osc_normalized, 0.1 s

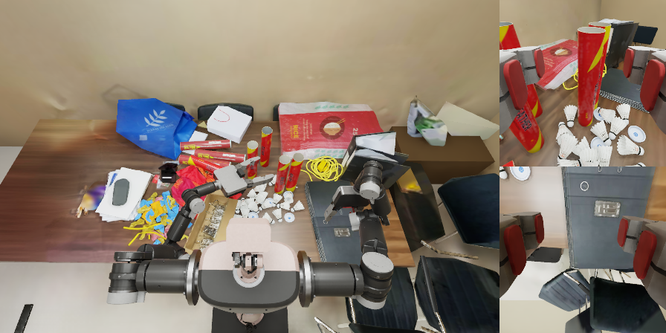R 330 -425 270, -3 0 -100, 2 -100 0, 104. L 569 -67 320, 51 -82 -25, -85 -53 0, 106. Camera -163 -5 1462, 55 1 -84, 2 -100 0

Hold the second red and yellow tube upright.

[0.000, 0.000, 0.000, 0.000, 0.000, 0.000, -0.99, 0.024, -0.060, -0.017, -0.001, 0.001, -0.006, -1.00]
